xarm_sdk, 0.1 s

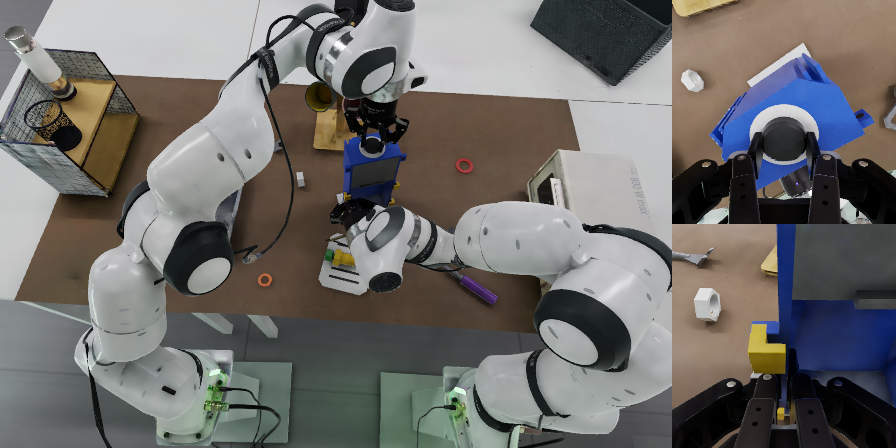R 475 0 81, 82 26 -50, 30 -95 1, 7. L 514 -49 286, -6 1 -100, -28 -96 1, 40. Camera -40 12 1045, 41 1 -91, 6 -100 1
right.set_servo_cartesian([475.0, -0.2, 81.0, 179.4, -59.7, 18.2])
right.set_gripper_position(64)
left.set_servo_cartesian([514.1, -49.2, 285.8, 179.4, 3.6, -16.4])
left.set_gripper_position(386)

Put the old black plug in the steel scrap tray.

right.set_servo_cartesian([475.2, -0.1, 81.3, 179.4, -59.6, 18.2])
right.set_gripper_position(5)
left.set_servo_cartesian([514.1, -48.2, 299.0, 179.4, 3.6, -16.4])
left.set_gripper_position(1)
